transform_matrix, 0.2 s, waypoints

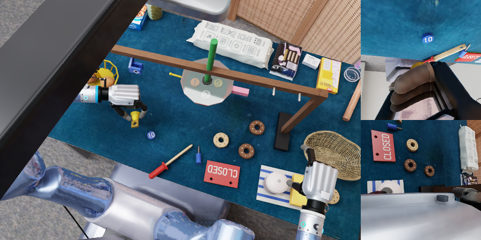R 305 -392 225, 40 50 -77, 88 2 47, 99, tips -22 47 137, -29 165 135, -29 83 76, -47 87 73, -63 88 64. L 304 152 119, -53 -48 -70, 52 -83 18, 25, tips 32 85 133, 37 130 131, 36 85 76, 53 87 71, 70 91 66. Camera 21 -129 1083, 32 13 -94, 36 -93 0
right matrix: -0.249 0.881 0.402 0.305 0.865 0.016 0.501 -0.392 0.435 0.473 -0.766 0.225; gripper: 0.099; thumb: -0.022 0.047 0.137; index: -0.029 0.165 0.135; middle: -0.029 0.083 0.076; ring: -0.047 0.087 0.073; little: -0.063 0.088 0.064
left matrix: 0.670 0.524 -0.526 0.304 0.273 -0.833 -0.482 0.152 -0.691 0.179 -0.701 0.119; gripper: 0.025; thumb: 0.032 0.085 0.133; index: 0.037 0.130 0.131; middle: 0.036 0.085 0.076; ring: 0.053 0.087 0.071; little: 0.070 0.091 0.066

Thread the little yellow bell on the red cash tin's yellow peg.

left matrix: 0.582 0.617 -0.530 0.319 0.261 -0.758 -0.597 0.148 -0.770 0.209 -0.602 0.133; gripper: 0.000
